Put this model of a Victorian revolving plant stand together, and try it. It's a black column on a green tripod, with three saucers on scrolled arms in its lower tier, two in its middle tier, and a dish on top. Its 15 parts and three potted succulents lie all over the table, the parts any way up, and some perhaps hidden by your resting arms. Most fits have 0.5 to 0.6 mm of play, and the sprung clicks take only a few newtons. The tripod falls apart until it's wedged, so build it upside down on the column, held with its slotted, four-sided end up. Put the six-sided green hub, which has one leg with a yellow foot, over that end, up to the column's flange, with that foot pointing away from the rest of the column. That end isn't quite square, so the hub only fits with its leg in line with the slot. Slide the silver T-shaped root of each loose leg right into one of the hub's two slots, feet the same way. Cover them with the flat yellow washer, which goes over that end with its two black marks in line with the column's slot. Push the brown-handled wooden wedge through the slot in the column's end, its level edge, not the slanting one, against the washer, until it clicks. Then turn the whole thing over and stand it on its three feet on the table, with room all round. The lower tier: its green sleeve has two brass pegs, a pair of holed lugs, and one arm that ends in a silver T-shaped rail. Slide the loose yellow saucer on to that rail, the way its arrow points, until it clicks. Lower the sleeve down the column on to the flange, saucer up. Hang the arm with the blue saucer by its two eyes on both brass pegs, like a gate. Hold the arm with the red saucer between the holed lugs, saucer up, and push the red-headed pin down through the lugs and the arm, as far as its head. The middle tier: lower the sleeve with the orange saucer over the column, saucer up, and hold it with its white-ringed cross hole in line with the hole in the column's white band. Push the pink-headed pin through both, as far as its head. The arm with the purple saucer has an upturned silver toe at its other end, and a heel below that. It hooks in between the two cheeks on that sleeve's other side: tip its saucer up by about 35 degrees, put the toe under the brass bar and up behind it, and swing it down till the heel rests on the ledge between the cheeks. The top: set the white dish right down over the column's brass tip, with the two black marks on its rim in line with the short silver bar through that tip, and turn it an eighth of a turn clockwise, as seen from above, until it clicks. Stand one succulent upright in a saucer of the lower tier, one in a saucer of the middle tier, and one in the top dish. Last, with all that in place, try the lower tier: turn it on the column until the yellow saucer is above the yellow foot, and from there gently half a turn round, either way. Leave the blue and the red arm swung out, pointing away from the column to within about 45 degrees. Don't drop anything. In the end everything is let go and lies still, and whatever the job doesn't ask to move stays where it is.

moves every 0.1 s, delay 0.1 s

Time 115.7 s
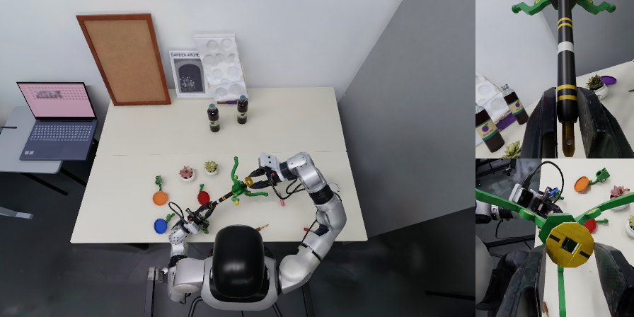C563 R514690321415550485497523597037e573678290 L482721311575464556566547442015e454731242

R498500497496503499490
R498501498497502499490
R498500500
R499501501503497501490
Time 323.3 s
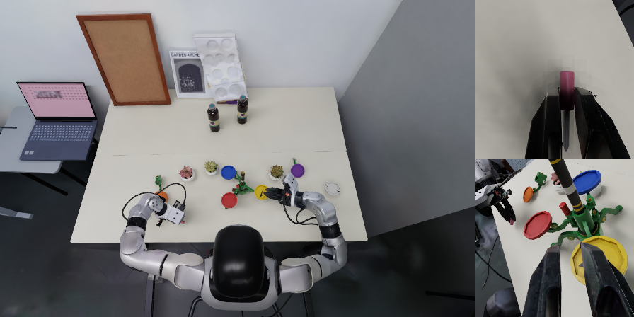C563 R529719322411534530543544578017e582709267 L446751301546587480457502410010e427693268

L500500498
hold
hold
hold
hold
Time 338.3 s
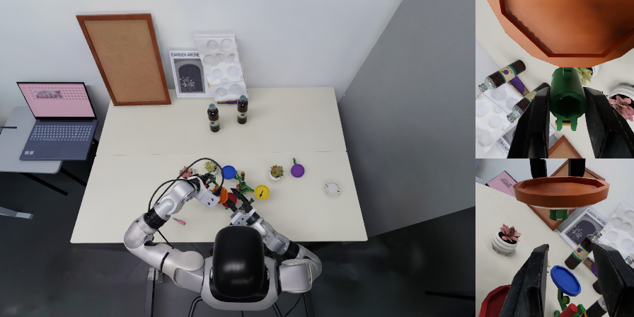C563 R495713320430489571561439551035e566727262 L480709331537577551438562452025e430689276

R495497495
R495497495
R496497495
R497498496
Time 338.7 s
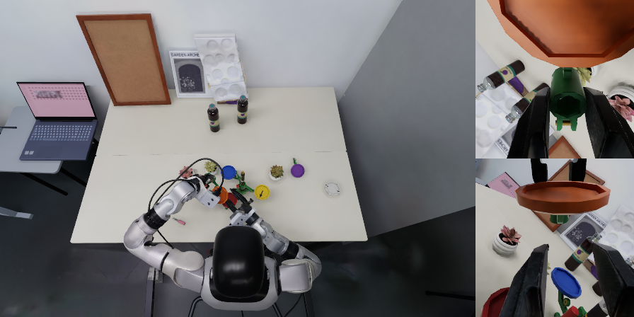C563 R494713320430489570561439551035e566727262 L480709331537578551438561452025e430689276

R498498497
R499499498
hold
hold
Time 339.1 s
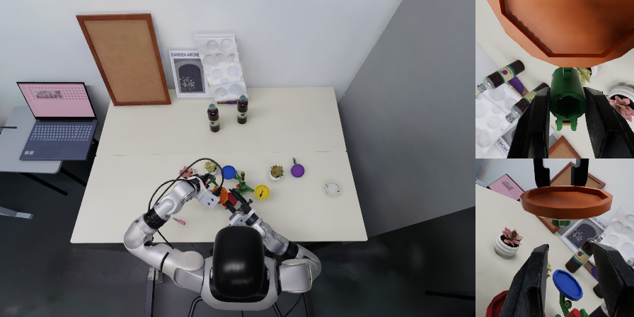C563 R493712319429488570561439551035e565727263 L480709331537578551438561452025e430689276

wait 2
R494499504
R488498508501499500500
R485500511
R487505511
R491505509499500499500
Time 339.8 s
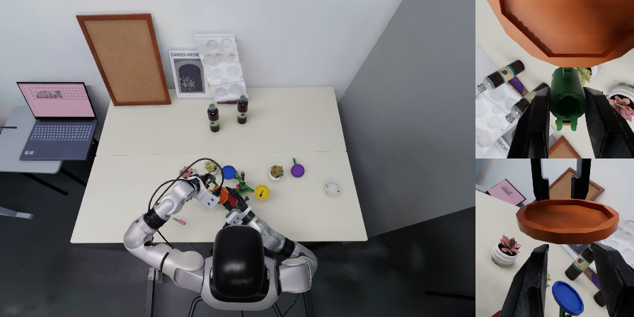C563 R489710322429485569561439551035e562728266 L480709331537578551438561452025e430689276

R493504508
R494502507
R494500506
R494501506
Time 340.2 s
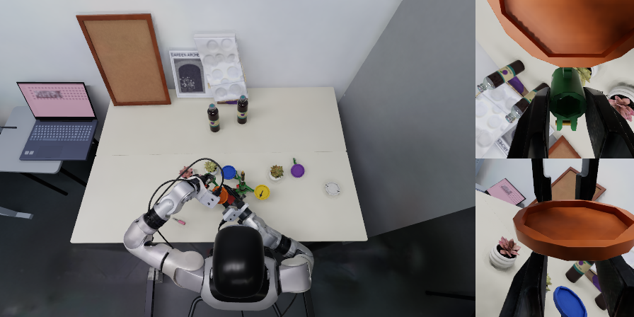C563 R487710324429485569561439550035e560728268 L480709331537578551438561452025e430689276

R494502507
R494502507
R496502505
R498503504
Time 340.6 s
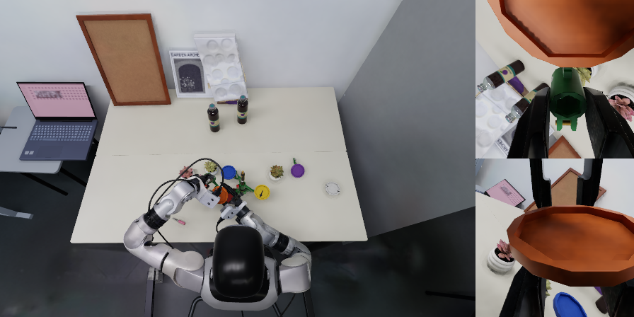C563 R485710325429485569561439550035e558728269 L480709331537578551438561452025e430689276

R499502503499500499465
R499502502500500499465
R499501501500500500479
R500501502500500500495
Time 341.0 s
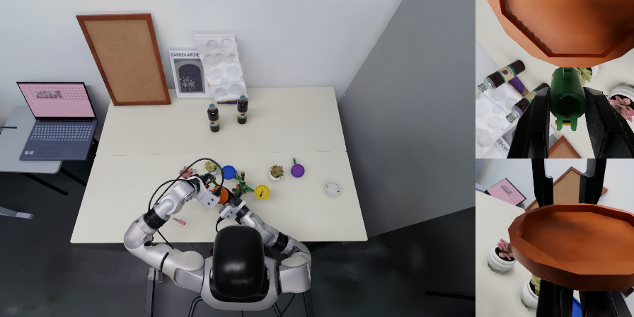C563 R485711325429486569561439550006e558728270 L480709331537577551438562452025e430689276

R500501502500500500495
R500501502500500500495
R501501501
hold
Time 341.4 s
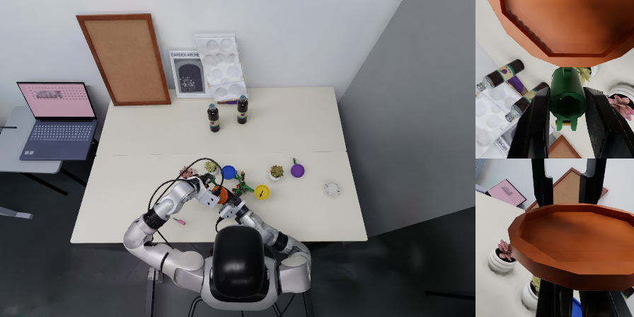C563 R485711326428486568561439551006e558728270 L479709331536578551438561451025e430689276

hold
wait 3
L501500500500500500526
L500500500499500500526
L499500500499500500520
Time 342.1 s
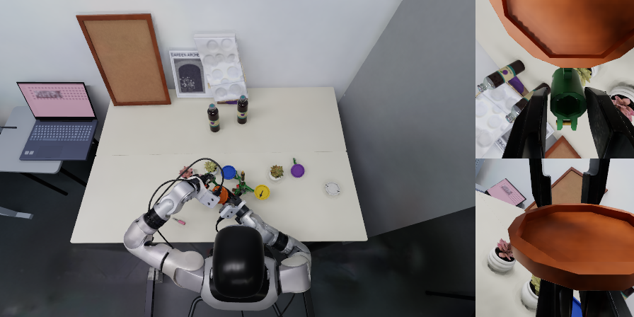C563 R485711326429486569561438550006e558728270 L480709331537577551438562452037e430689276

R499497499 L498501500
R499497499 L495492494
R499498499 L490482488
R499498499 L487480482497498502500
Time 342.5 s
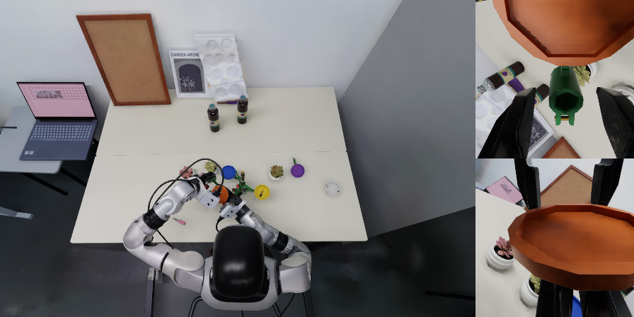C563 R485711326429486569561438550006e558728270 L478707329536578551438561451049e429687274

R499498498 L487485478494498503500
R499498499 L484501477489495506495
R499498499 L480512476486492509495
L480526481485492509500e498490489
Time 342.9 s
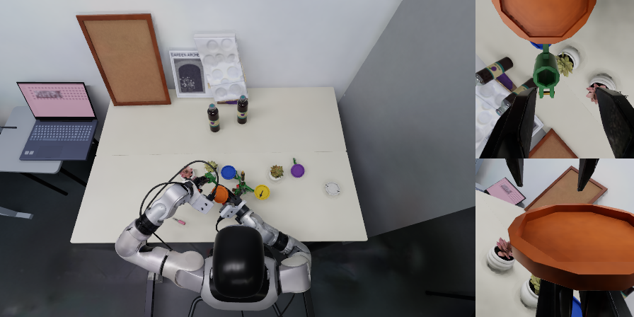C563 R485711326429486569561438550006e558728270 L473704322529584546436553444046e428683270

L480535485485492509500e499493491
L483535489487493507500
L484536492489493507500
L481538495490492508500
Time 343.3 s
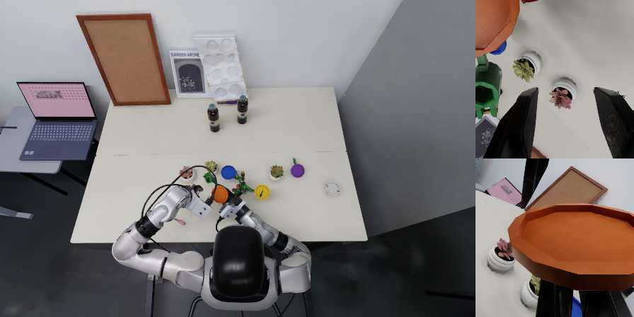C563 R485711326429486569561439550006e558728270 L467714317517593533436536432045e427681268

L481537496491492508500
L484538494492493508500
L484539493493493509500
L485541492494493510500
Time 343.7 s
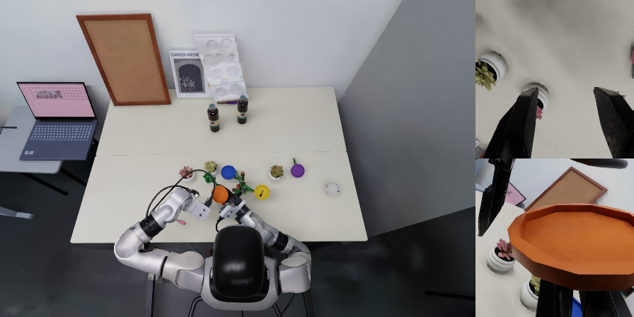C563 R485711326429486569561439550006e558728270 L462727315507597523440522423045e427684269

L489527495497496507500
L488525490497494507500e500501501
L486527485496491508500e500501500
L485531481495490509500
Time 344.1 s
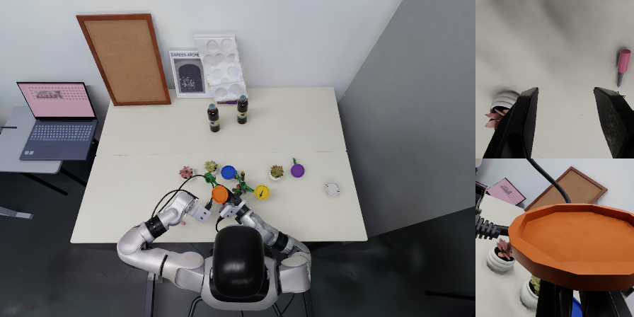C563 R485711326429486569561439550006e558728270 L458739311495598517445512417045e427687270

L489522487497493507500
L489512486498495506500
L489506484499496506500
L489505482498497506500
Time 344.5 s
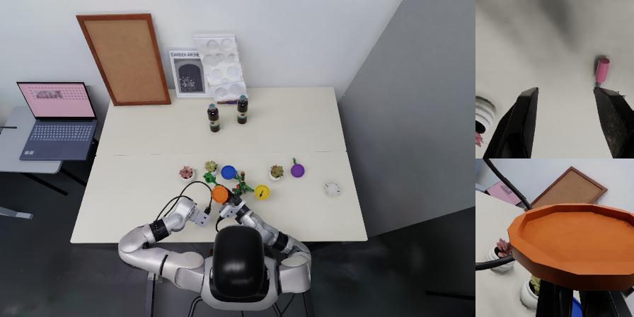C563 R485711326429486569561439550006e558728270 L454744306487598513452505413045e427688269

L490504485498498505500
L491504488499498504500
L492504489499498503500
L494503490499499503500
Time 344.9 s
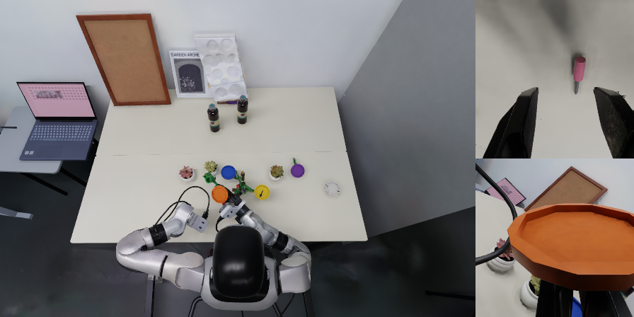C563 R485711326429486569561439550006e558728270 L451745302483598511454502411045e427687268

L494502491499499503500
L494503491499499503500
L494503491499499503500
L495502494
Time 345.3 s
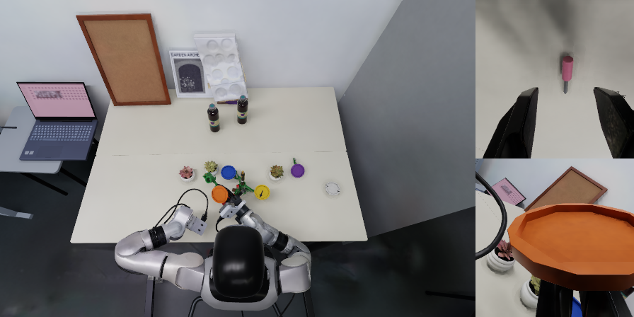C563 R485711326429486569561439550006e558728270 L450746300480598510456500410045e426686267

L497501496
L498502497
L498502497
L498502498
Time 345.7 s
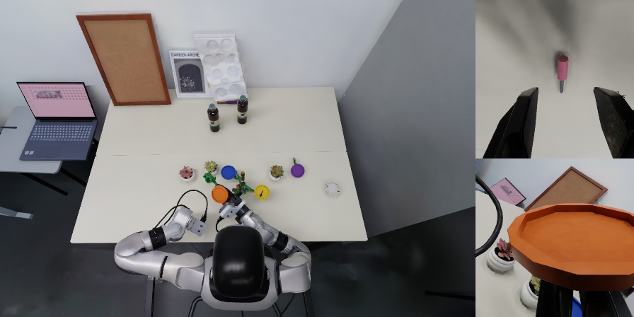C563 R485711326429486569561439550006e558728270 L449746299479597510456500410045e426686266

L498502498
L499501498
hold
hold
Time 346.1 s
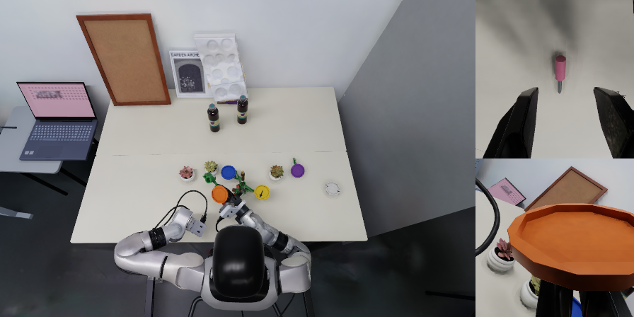C563 R485711326429486569561439550006e558728270 L449746299479597510456499410045e426686266

hold
hold
L498506502
L498512503
L496516504
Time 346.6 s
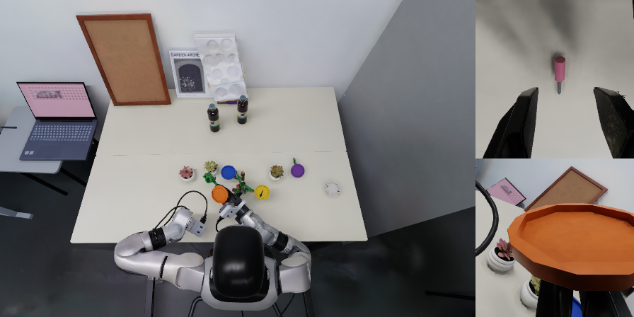C563 R485711326429486569561439550006e558728270 L449748299479597510456499410045e426687266

L496516504
L496514504
L497513503
L497511502
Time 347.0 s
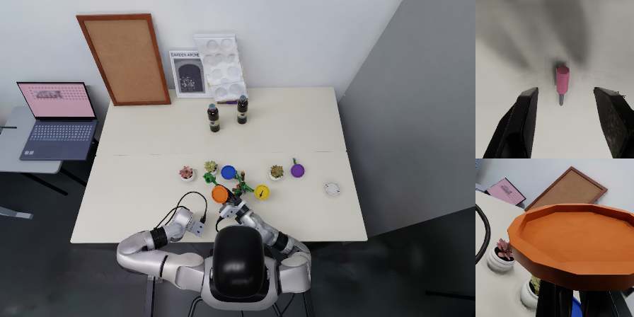C563 R485711326429486569561439550006e558728270 L448752300479597510456499410045e426689267

L497510502
L498509502
L498510502
L499507501
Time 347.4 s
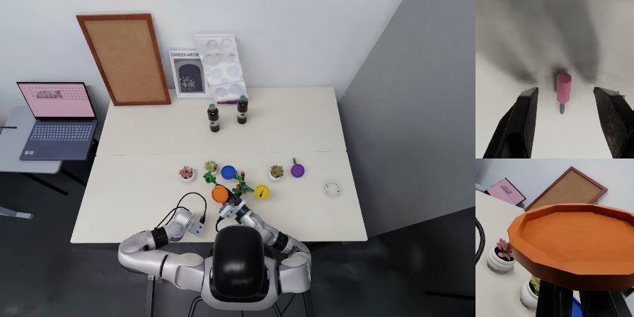C563 R485711326429486569561439550006e558728270 L447756300479597510456499410045e426691267

L500503501
L500501501500500500460
L500501500500500500460
L501501501500500500470
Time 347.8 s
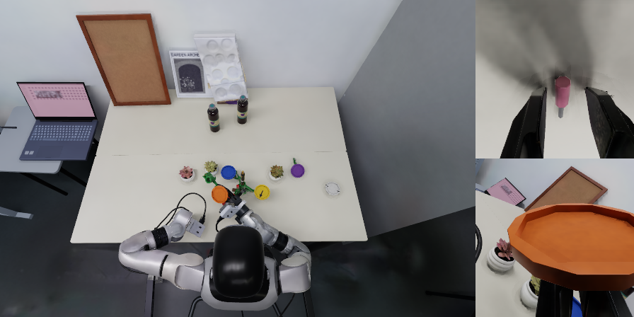C563 R485711326429486569561439550006e558728270 L446757300477597508457497410011e427691267

L503500503501500499489
L503500503501500499490
L503500502501500499490
L503500502
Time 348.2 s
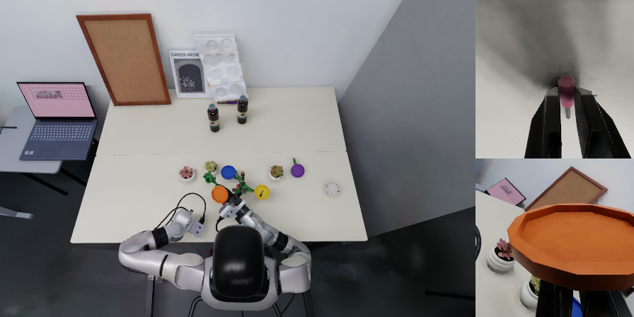C563 R485711326429486569561439550006e558728270 L446757300477597508457498410011e427691267

L503500502
L503497502
L503494502
L503486501
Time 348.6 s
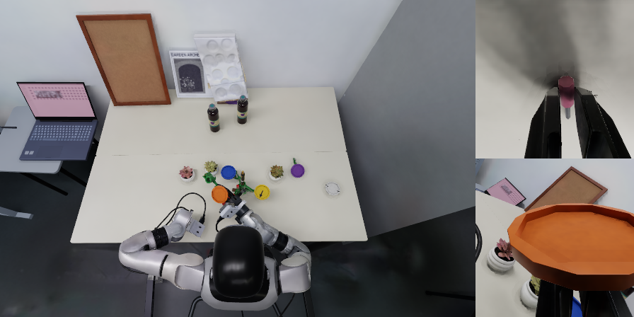C563 R485711326429486569561439550006e558728270 L446757300478597509457499410011e427691267

L502478500
L503471498
L505467497
L504477497
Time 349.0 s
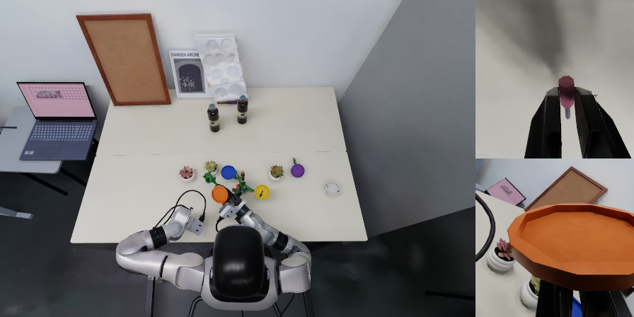C563 R485711326429486569561439550006e558728270 L447747301477597511456500410011e426687266

L504490497
L502498498
hold
hold
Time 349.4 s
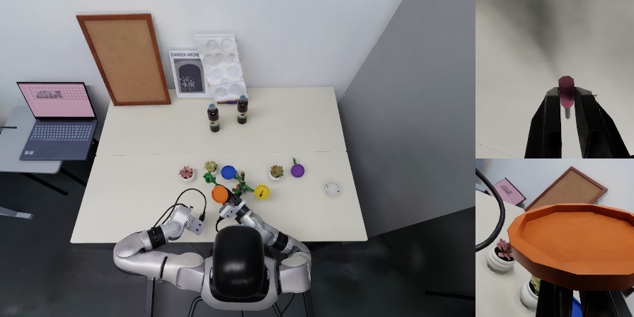C563 R485711326429486569561439550006e558728270 L448745300478597511456500410011e426685266

hold
hold
hold
hold
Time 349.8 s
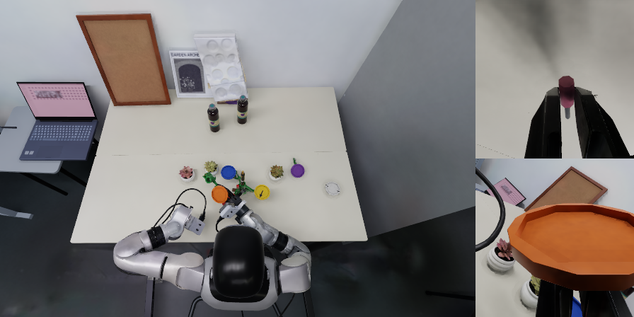C563 R485711326429486569561439550006e558728270 L448745300478597510456499410011e426685266

hold
R508493501498499500495 L509500509501504498490
R516486502496497500495 L518501518501507496490
R525477506493495501495 L525499525503511493490
R529473510491493502495 L525496527504512492490
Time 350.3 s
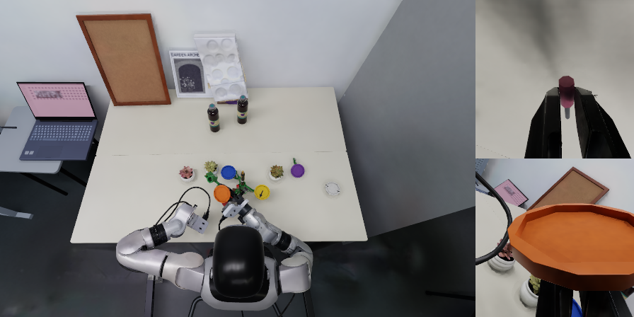C563 R488708326427488567559440554006e560727270 L453745303484598511451502413011e427687268

R522478508493495502495 L517496520504509494490
R520480512491493502495 L519494518504511492490
R521480517487491501495 L520491520506513490490
R526477519484489501495 L525488522508517487490
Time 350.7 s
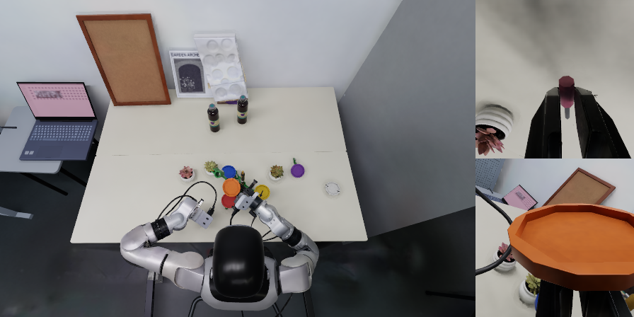C563 R496699329420493559553448567006e566722274 L461743311496598518439512422011e428689272

R529480518482488501495 L525488521509517487490
R529485515481488502495 L523488519509517487490
R527487513481489504495 L521487519510517487490
R527491509481490505495 L519487517511516487490
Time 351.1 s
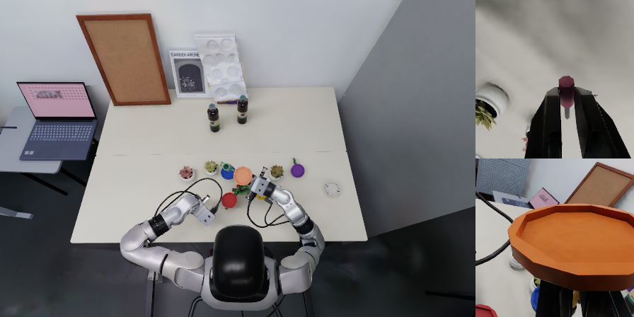C563 R504693333411503546542465584006e570716279 L470740317517595526427530438011e428689272

R527493506481490505495 L518486516512516487490
R528495502482489506495 L516486513512515487490
R527496500482489507495 L514485512512515487490
R523502504484488507495 L513481510513515487490
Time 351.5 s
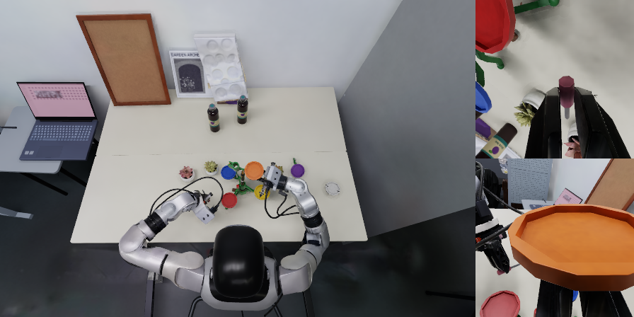C563 R511692333406505533532484593006e572712280 L475736321535588532424547455011e428688271

R518507508485487508495 L513477508513515487490
R512505508491492506495 L516477503512515487490
R507502505496497503495 L520478500511515486490
R504498502 L524484498510515486490
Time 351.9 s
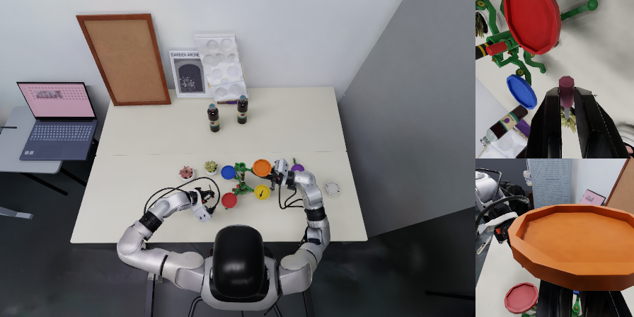C563 R515695334402502520520501598006e572710282 L481729322555576535427564476010e427687270

R504497502 L525489497509516487490
R504497502 L529493496508517487490
R504497502 L530493495508517487490
R503497502 L529492495507516487490
